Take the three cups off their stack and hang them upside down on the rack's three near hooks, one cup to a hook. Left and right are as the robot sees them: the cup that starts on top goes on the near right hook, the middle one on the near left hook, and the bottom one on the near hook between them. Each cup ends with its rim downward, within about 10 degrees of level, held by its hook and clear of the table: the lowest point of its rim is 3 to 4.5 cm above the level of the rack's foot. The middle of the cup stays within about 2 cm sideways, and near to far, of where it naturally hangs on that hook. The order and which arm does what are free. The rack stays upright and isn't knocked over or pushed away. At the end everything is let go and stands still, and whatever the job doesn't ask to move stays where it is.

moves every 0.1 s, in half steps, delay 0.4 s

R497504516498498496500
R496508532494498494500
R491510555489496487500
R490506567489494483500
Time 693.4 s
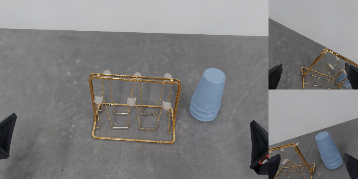C546 R569596319486509599591540510088 L445599326535505594578444474088

R490502575487492477500
R488498577484490473500
R493494549491492483500
R493498545489492483500
R491502555485490477500
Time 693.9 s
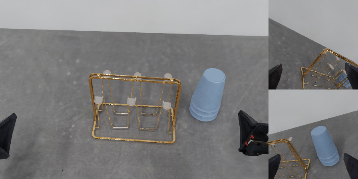C546 R567601332484524596594533508088 L445599326535505594578444474088

R490510569478490471500
R490514569476490471500
R492516571476490471500
R494518570476490471500
R497514544483494481500
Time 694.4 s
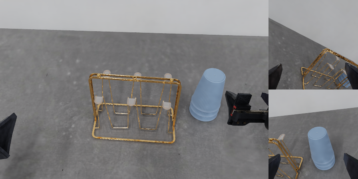C546 R565601347483539590598518511088 L445599326535505594578444474088

R496516536487496485500
R496518538489496487500
R494520542489496487500
R496516534491496488500
R497512524494498492500
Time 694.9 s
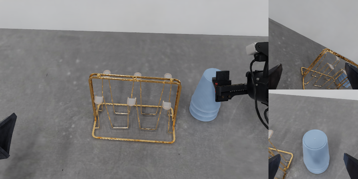C546 R563604360485556582599503516088 L445599326535505594578444474088

R499512520496498496500
R499514516
R497514516498500498500
R497510518
R497508518500500498500
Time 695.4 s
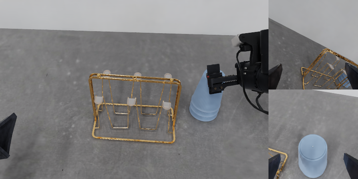C546 R561608368487562578598497518088 L445599326535505594578444474088

R497508518
R497506514
R499502510
R500498508
R500498508
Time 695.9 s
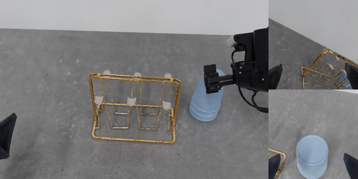C546 R561611370488564576598497519088 L445599326535505594578444474088

R500500506
R500502506
R500500504
hold
hold
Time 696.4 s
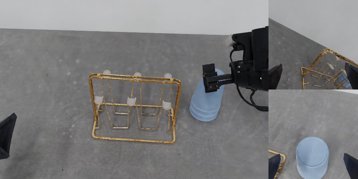C546 R561611371488563576598497519088 L445599326535505594578444474088

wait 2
R497514510
R495526518
R493530520
R495520510
R496516508
R497516510
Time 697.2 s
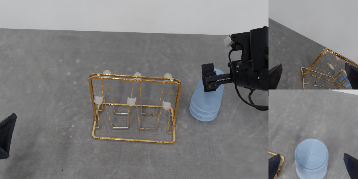C546 R560613373488563577598496519088 L445599326535505594578444474088

R497518510
R496516508
R496514506
R498514508
R498516506
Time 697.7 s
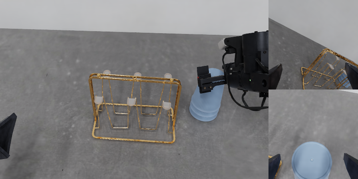C546 R560617376488563577598496519088 L445599326535505594578444474088

R498512502
R498506500
R500504498
R500504498
R500504498
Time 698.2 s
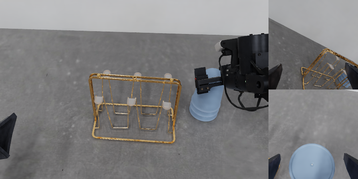C546 R559619378488563577598496519088 L445599326535505594578444474088

R500504498
R500504498
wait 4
R500502500500500498460
R500500500500500498460
R500500500500500498460
R500500500500498500471
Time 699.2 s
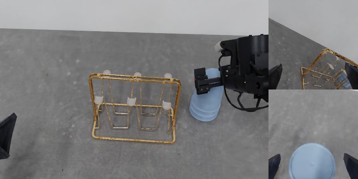C546 R559620378488563577598496519088 L445599326535505594578444474088

R500500500500498500471
R500500500500500500471
R500480500
R500462500
R500432500
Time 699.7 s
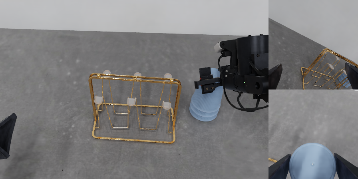C546 R559620378488563577598496518060 L445599326535505594578444474088

R500412498
R500396492500498500490
R497390486
R484398461498494500490
R472410436498490500490
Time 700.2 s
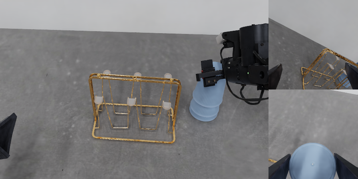C546 R559610378488563577598496518060 L445599326535505594578444474088

R460438430498490500490
R456454438500490500490
R457466444498492500490
R451468449500494500490
R443470453500494502490
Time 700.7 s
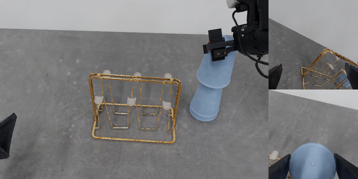C546 R554587369484563576597496524060 L445599326535505594578444474088

R439476457500494502490
R442484467500496502490
R446488475
R457492481500500502490
R465494486
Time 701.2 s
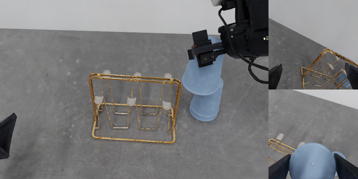C546 R540581358479564574595495532060 L445599326535505594578444474088

R475494491500500502490
R480496493
R484498493
R486498493
R488500495
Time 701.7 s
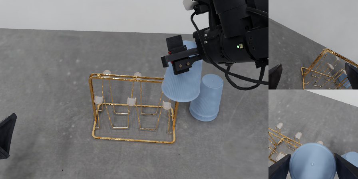C546 R529580353476564573594495535060 L445599326535505594578444474088

R488500497
R488500497
R488498497
R492496498
R498494502
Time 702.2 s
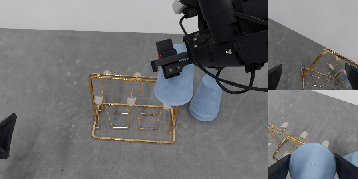C546 R526581352476565573594495535060 L445599326535505594578444474088

R502494504
R500494504
R500494502
R500494502
R502494502
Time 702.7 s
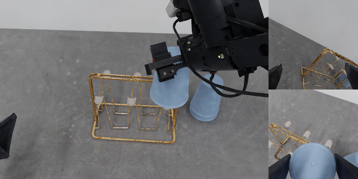C546 R524582351476564573594495535060 L445599326535505594578444474088

R502496502
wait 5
R498522502
R498544504
R498564506
R498570506
R496550506
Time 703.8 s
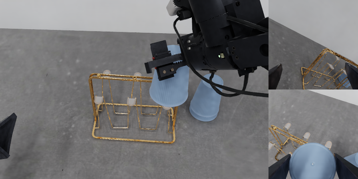C546 R524582351476563574594496534060 L445599326535505594578444474088

R496550506
R496558506
R496566504
R494558504
R494550506
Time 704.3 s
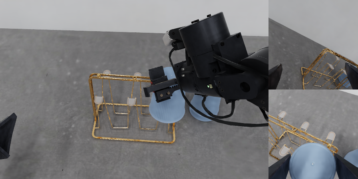C546 R524597352477564573594496534060 L445599326535505594578444474088

R496544504
R496536502
R496526502
R496522502
R496520500
